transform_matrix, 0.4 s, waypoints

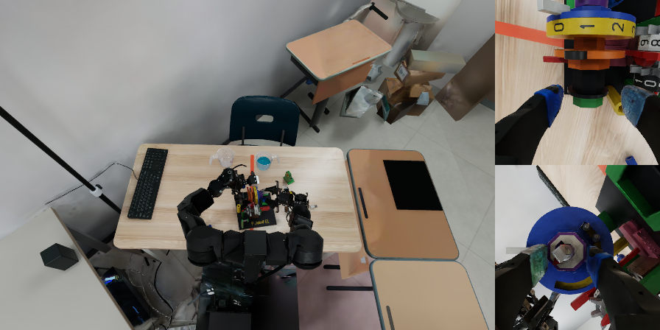R 343 -47 88, 31 88 -36, -64 -8 -76, 32. L 328 37 134, 6 -34 -94, -98 -19 0, 51. Camera -172 31 1268, 50 0 -87, 3 -100 2
right matrix: 0.701 -0.644 0.306 0.343 -0.463 -0.083 0.883 -0.047 -0.543 -0.761 -0.356 0.088; gripper: 0.032
left matrix: 0.182 -0.981 0.062 0.328 -0.922 -0.192 -0.337 0.037 0.343 0.005 -0.939 0.134; gripper: 0.051

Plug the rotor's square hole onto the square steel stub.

right gripper: 0.000
left matrix: 0.193 -0.979 0.062 0.332 -0.920 -0.202 -0.335 0.024 0.341 0.008 -0.940 0.093; gripper: 0.052
